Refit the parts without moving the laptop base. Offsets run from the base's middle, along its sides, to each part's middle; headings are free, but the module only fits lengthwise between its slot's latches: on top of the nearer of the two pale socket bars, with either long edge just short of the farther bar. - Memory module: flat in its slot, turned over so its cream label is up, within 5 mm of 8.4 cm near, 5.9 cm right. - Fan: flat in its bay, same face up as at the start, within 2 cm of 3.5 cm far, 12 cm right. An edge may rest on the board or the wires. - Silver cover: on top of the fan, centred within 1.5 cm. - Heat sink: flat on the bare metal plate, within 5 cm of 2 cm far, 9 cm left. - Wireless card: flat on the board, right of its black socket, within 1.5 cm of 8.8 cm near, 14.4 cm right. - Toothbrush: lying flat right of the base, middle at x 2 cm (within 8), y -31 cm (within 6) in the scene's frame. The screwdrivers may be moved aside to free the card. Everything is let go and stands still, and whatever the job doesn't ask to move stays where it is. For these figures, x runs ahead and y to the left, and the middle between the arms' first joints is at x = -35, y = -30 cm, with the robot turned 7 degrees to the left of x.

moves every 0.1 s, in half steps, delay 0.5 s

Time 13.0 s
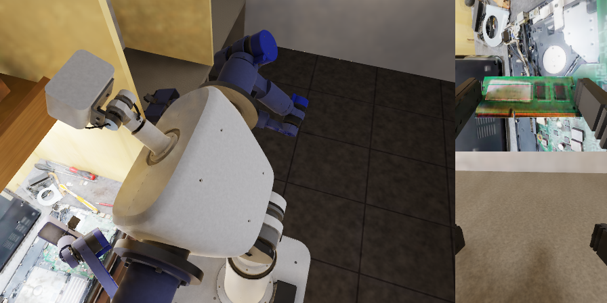C557 R411749473412537530531498595083e561731434 L368748339448569550561571465060e467738254

L483506453466522524500e517498495
L485504452465522522500e516498497
L487504454464522520500e515498495
L487504454466520519500e515498495
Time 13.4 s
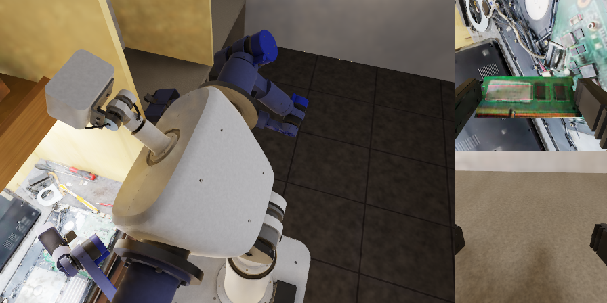C557 R411749473412537530531498595083e561731434 L364749330442569544539571441060e470738252

L488504456466520517500e515498495
L491504459467518515500e513498496
L492504461469518514500e513498494
L492504463471518514500e513498496
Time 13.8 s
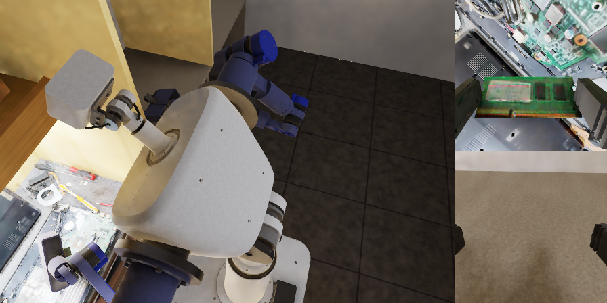C557 R411749473412537530531498595083e561731434 L361750320437569536514556419060e473738251

L495502464472514511500e513498496
L496502468475512508500e510498497
L495502472477514507500e510498497
L496502474479512507500e510498497
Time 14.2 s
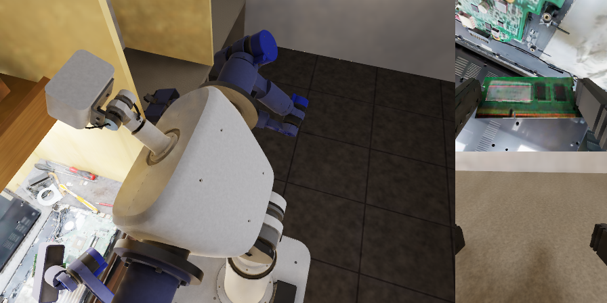C557 R411749473412537530531498595083e561731434 L358750310432568528492531405060e476737250

L497500478483508505500e508498498
L499500484489506504500e508498498
L498502488490506503500e506498498
L499502492494504502500e504500499
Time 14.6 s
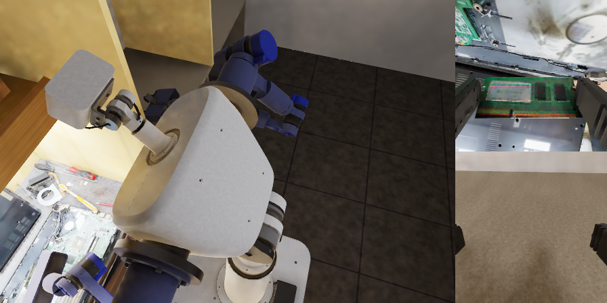C557 R411749473412537530531498595083e561731434 L357751303430568523481514403060e478737249

Le502500499
hold
hold
hold
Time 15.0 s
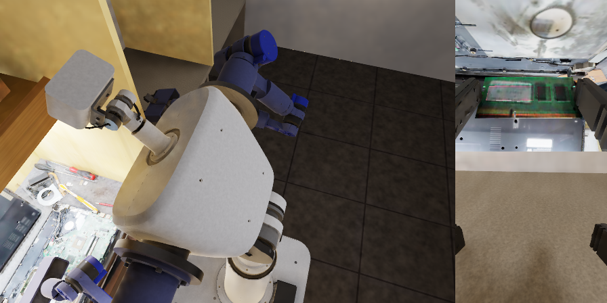C557 R411749473412537530531498595083e561731434 L356751299429567520474501403060e479737249

hold
L500516500e508498499
L499546498e521496493
L501554497e522494491
L504528499e511498496
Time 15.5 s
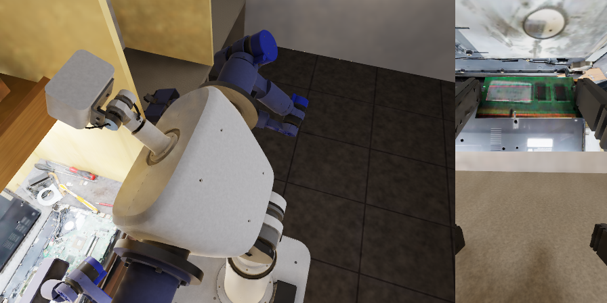C557 R411749473412537530531498595083e561731434 L356751298429567519474500403060e480737248

L502504499
hold
hold
hold
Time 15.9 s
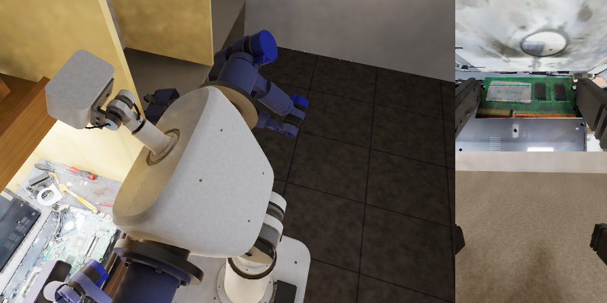C557 R411749473412537530531498595083e561731434 L356756298429567520473500404060e482736248

L500504500
L500508500
L500504500500498500519e485506473
L500502500500498500519e485506473
L500500500498500501509
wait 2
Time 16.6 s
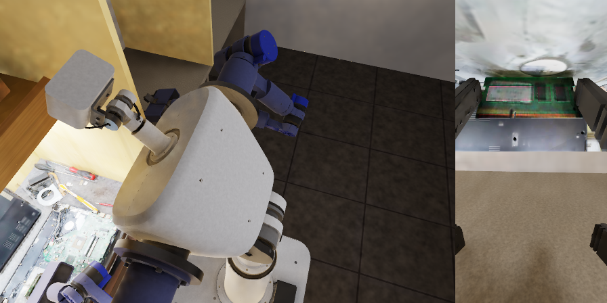C557 R411749473412537530531498595083e561731434 L356759298428567520474500404060e483736247

hold
hold
hold
hold
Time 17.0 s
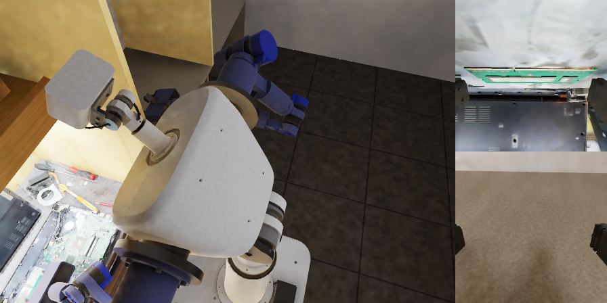C557 R411749473412537530531498595083e561731434 L356760298428567519474500403078e481737244

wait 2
L500502500
L500502500500500500494e481506468
L500500500500500500494e482506470
L497500497500502500489
L500500500500500500489
L503500501500500500489
L501502502502500499489
L500500500502500499490
L500500500500500500492
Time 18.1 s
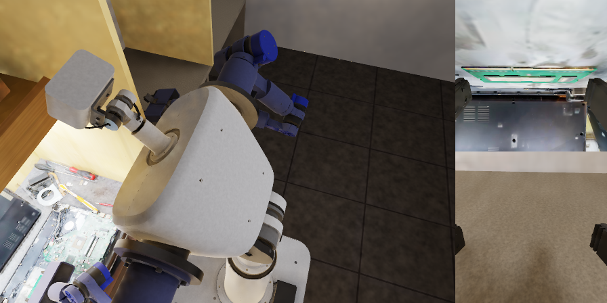C557 R411749473412537530531498595083e561731434 L356760298428567519474500403070e479737241

L501500502500500500494
L500500500500500500494
L500482500500500500504
L500464500
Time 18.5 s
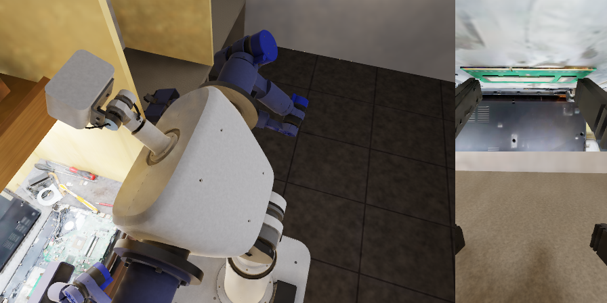C557 R411749473412537530531498595083e561731434 L356760298428567519474500403060e479737241

L506466506e468506472
L514474512e468506464
L508486506
hold
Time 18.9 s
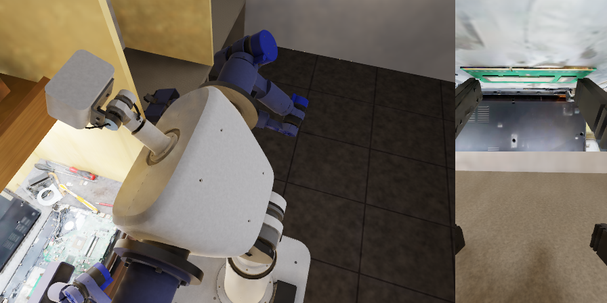C557 R411749473412537530531498595083e561731434 L356759297429568518475500403060e478738240

hold
hold
L516504516e505498503
L554510552497500497500e519496513
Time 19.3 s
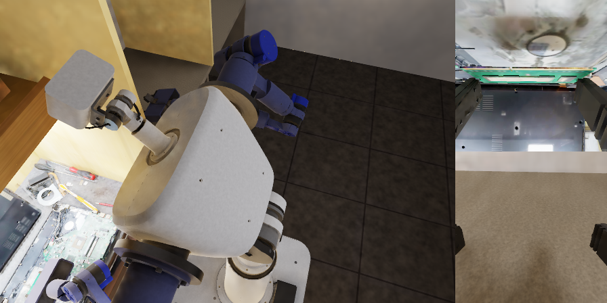C557 R411749473412537530531498595083e561731434 L358754299429568519474500403060e474738237

L603508591496502495500e533490525
L632496611e545486530
L637482607501502502500e546484532
L618472588501500504500e540484527
L578478553e525490519
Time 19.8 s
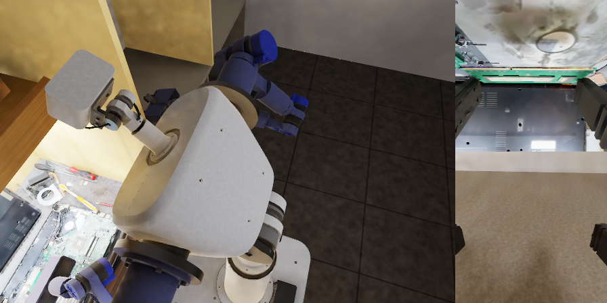C557 R411749473412537530531498595083e561731434 L363754304429568518475499403060e476738238

L529490520e511496507
L505498503
hold
hold
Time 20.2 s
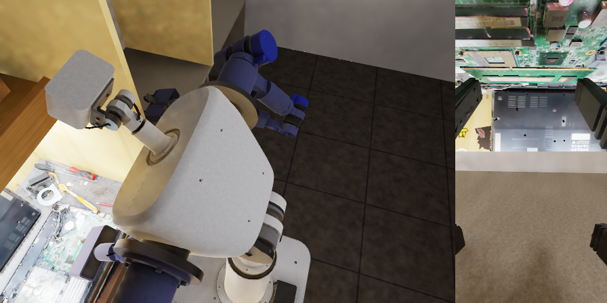C557 R411749473412537530531498595083e561731434 L387751324429568519474500403060e483736243

hold
L497516499e510498493
L494544496e527492485
L498550492e531490484
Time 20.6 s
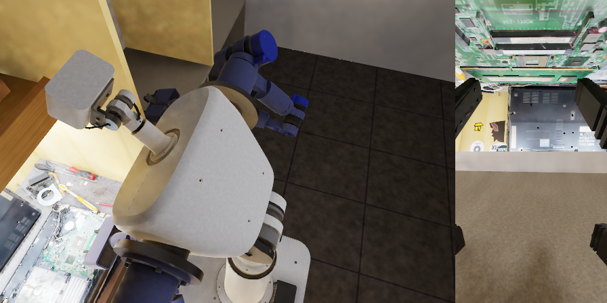C557 R411749473412537530531498595083e561731434 L394749329429568519474500403060e486734246

L501524496e516494491
L502504499
L500502500
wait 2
L501500502
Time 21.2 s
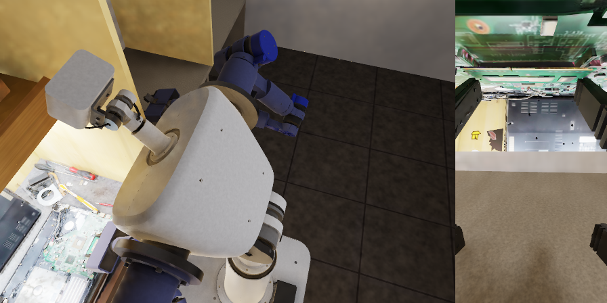C557 R411749473412537530531498595083e561731434 L394756328429568518474499403060e490733244

L499500503
hold
hold
hold
hold
L500496500
L500496500
hold
hold
hold
hold
L498498501
L497498503
L497500503503500501514
L498500501501500502511
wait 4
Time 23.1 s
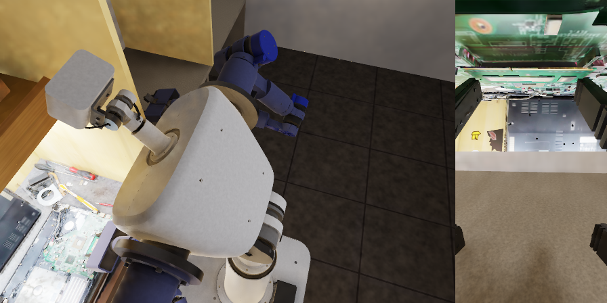C557 R411749473412537530531498595083e561731434 L393756329429568519474500403063e490733245

L500482500
L500464500
L492444513
L483430526
L479424532
L479424532
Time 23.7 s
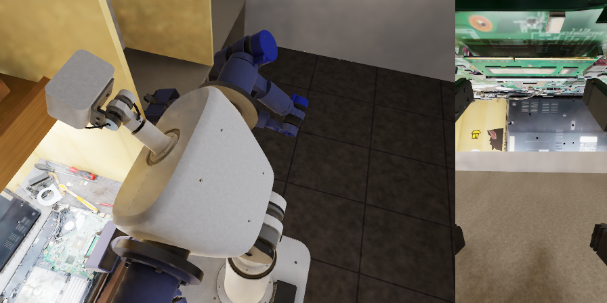C557 R411749473412537530531498595083e561731434 L393756328429567519474500403071e490733245

L479424532502500499494
L479422534502500499494
L488454521502500499489e464498539
L496488506502500499489e476506504
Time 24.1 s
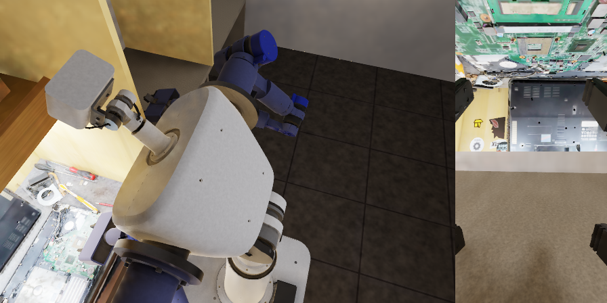C557 R411749473412537530531498595083e561731434 L391743332428567518474499403071e488732254

L498500501500500500489
L500500500500500500489
L500500500500500500489
L500500500500500500489
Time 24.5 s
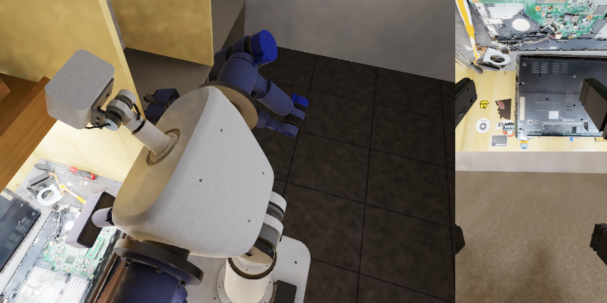C557 R411749473412537530531498595083e561731434 L387727339429568519474500403063e483730269

L500500500500500500489
L500500500500500500489
L500500500500500500489
L500500500500500500489
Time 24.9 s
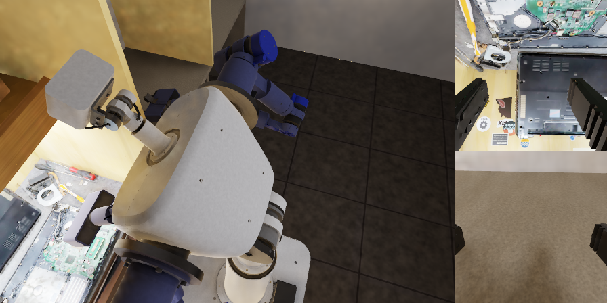C557 R411749473412537530531498595083e561731434 L387727339429568519474500403050e480731269

L500500500500500500493
hold
hold
hold
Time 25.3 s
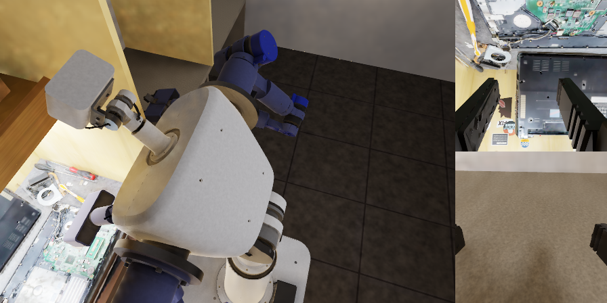C557 R411749473412537530531498595083e561731434 L387727339429568519474500403035e480731269

L499504503e496500501
L492516515499504496500e485502505
L484530528498508492500e466504511
L475540541496510489500e450506514
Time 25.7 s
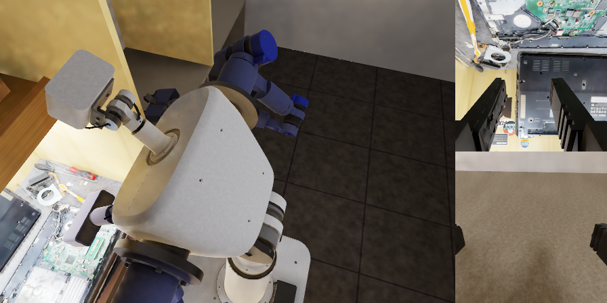C557 R411749473412537530531498595083e561731434 L387727339429568519474500403028e480731270

L469552548495512485500e435506521
L462558552496514482500e425504522
L459558555497516478500e417500524
L457554556498516475500e410494527
L456546554500514473500e406488528
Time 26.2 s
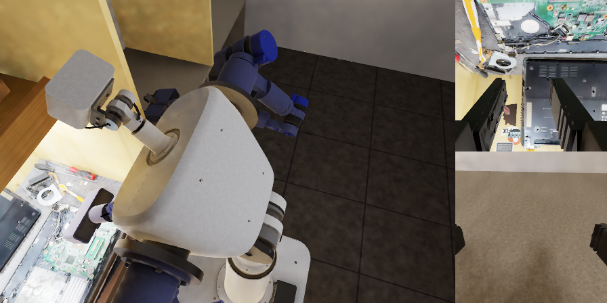C557 R411749473412537530531498595083e561731434 L384732343433571521470500404027e475732271

L458538551501514470500e404482529
L461526550505512471500e408476527
L467514548507512470500e414472526
L472502545507512470500e418466526
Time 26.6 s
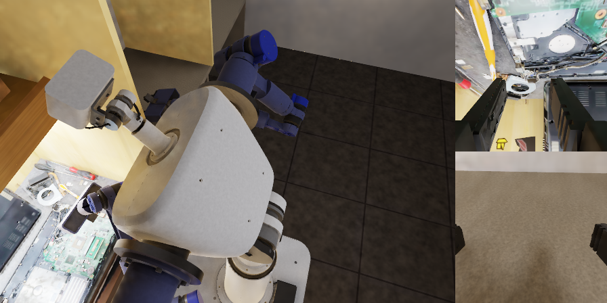C557 R411749473412537530531498595083e561731434 L377746354448581526460503408027e459732276

L478488543509510474500e428466523
L484482536508508479500e439468519
L489480531508506480500e450472516
L493482523506506486500e464478512
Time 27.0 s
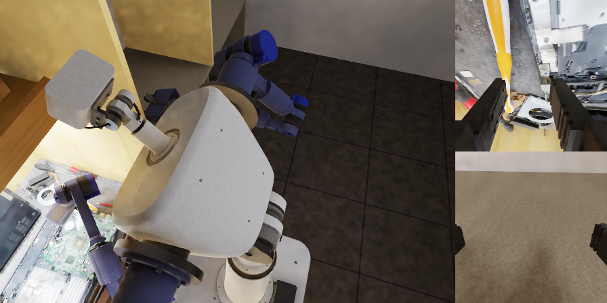C557 R411749473412537530531498595083e561731434 L369754365470590531453515413027e439728281

L495488512504504492500e479486507
L497496505e494496502
hold
hold
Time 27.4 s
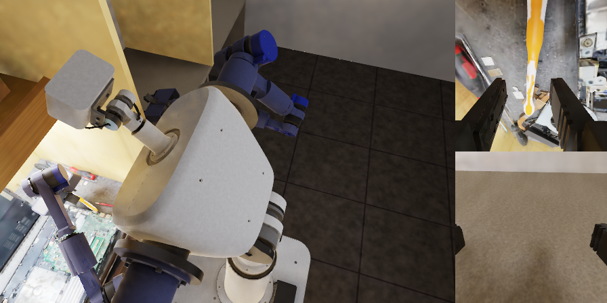C557 R411749473412537530531498595083e561731434 L365753374491592538452530417027e425722286

hold
hold
L500522500e508504498
L500564500e521514493
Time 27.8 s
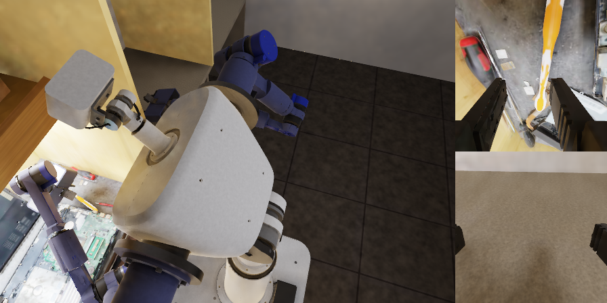C557 R411749473412537530531498595083e561731434 L364751376496591541452534419027e421719287

L504574499e523514493
L504538499e511508496
L502508499
hold
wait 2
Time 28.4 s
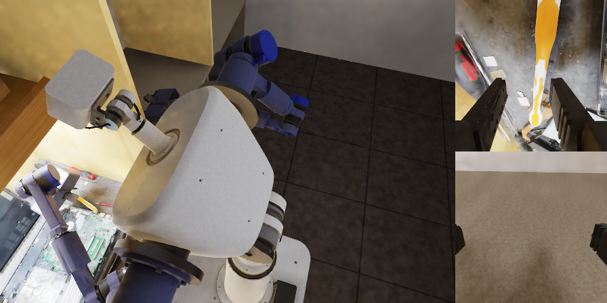C557 R411749473412537530531498595083e561731434 L364759376496591541451534420027e423720287

L500500500500500500494
L500500500500500500494
L500500500500500500489
L500500500500500500489
L500500500500500500490
L500500500500500500492
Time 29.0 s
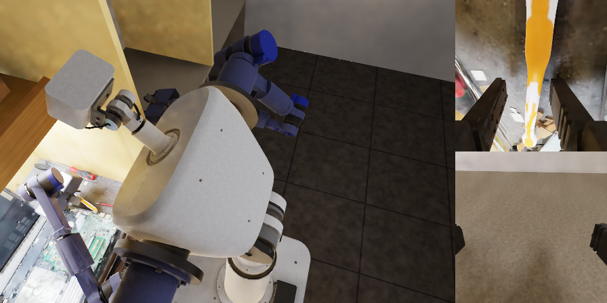C557 R411749473412537530531498595083e561731434 L365762376497591541452534419026e425721286

L500500500500500500494
L500500500500500500495
L500500500500500500495
L500500500500500500495
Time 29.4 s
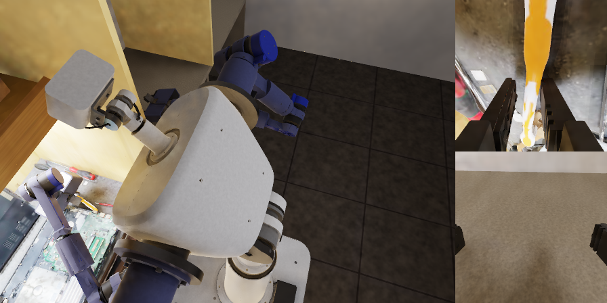C557 R411749473412537530531498595083e561731434 L365762376497591541452534419011e425721286

L500482500500500500504
L500464500
L516458503e478496490
L531458505e481500485
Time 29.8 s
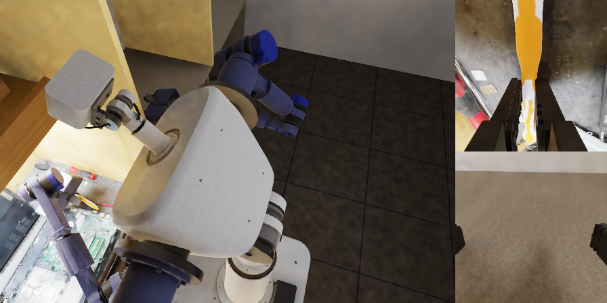C557 R411749473412537530531498595083e561731434 L365762376497591541452534419008e424721286

L535458504
L535460505
L522478503
L506494500e490498495
L499500498e487498494
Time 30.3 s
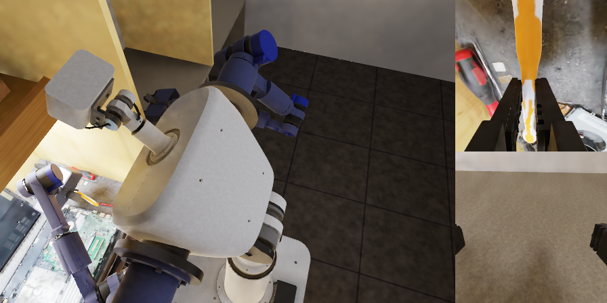C557 R411749473412537530531498595083e561731434 L367755377497591541452535419008e423721286

hold
hold
hold
L501502502498498501500e497500499
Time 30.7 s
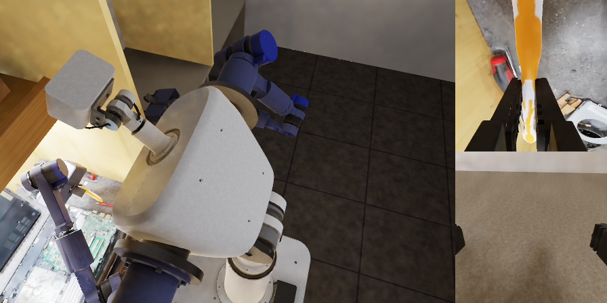C557 R411749473412537530531498595083e561731434 L373748378497591541451534420008e423720286

L503508501498492501500e499502496
L508514499498482501500e503508489
L513520500496476501500e503510484
L520526502496472501500e502510480
L526530502498470501500e505514477
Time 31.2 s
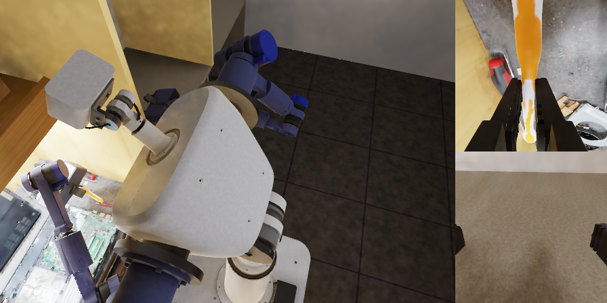C557 R411749473412537530531498595083e561731434 L373748377497591540452534419008e422721285

L532534502501472502500e507514477
L535534504501472502500e507514477
L539534504500474500500e507510481
L537530503502480499500e507510483
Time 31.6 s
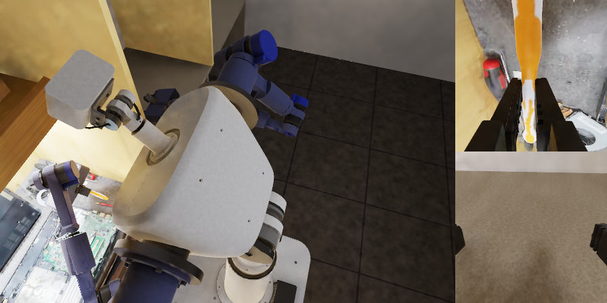C557 R411749473412537530531498595083e561731434 L375751378490592538465533412008e422722283

L530524501502486499500e506508486
L517516501502490499500e503506491
L506506500e501502496
hold
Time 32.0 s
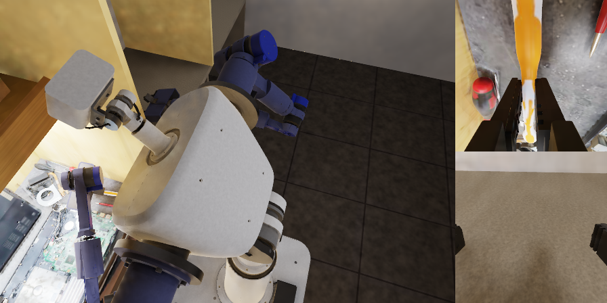C557 R411749473412537530531498595083e561731434 L382758379481592535485533407008e424725278

hold
hold
hold
L500502500500500500517
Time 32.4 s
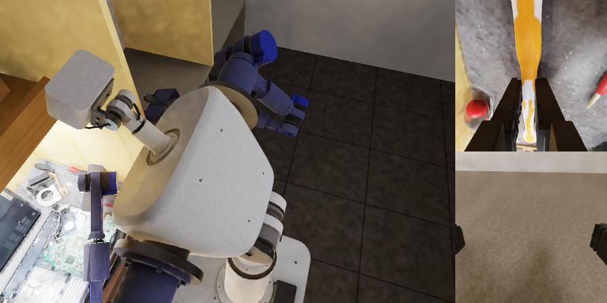C557 R411749473412537530531498595083e561731434 L387762379478591535494534406008e425726275

L500502500498500501517
L500500500498500501508
hold
hold
hold
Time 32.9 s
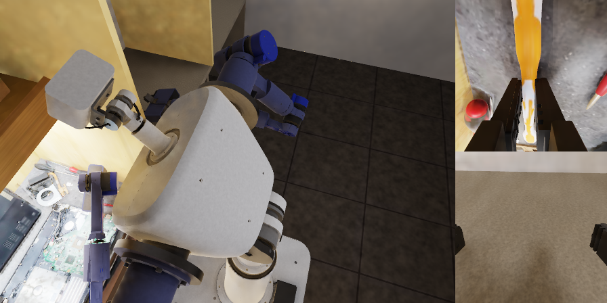C557 R411749473412537530531498595083e561731434 L387762379478591535495534406012e425726275

L500482500
L502464499
L482454504
L459450505
L472468505
L492492502
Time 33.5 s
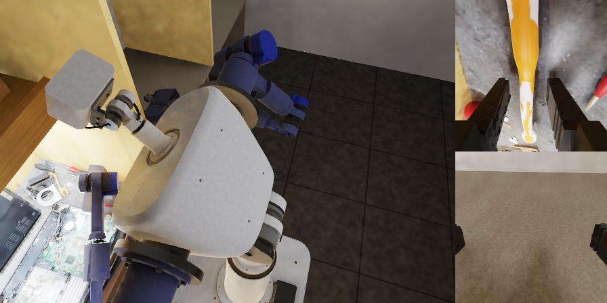C557 R411749473412537530531498595083e561731434 L387762379478591534494534406023e424726276

hold
hold
hold
L500500500502500499500e501502497
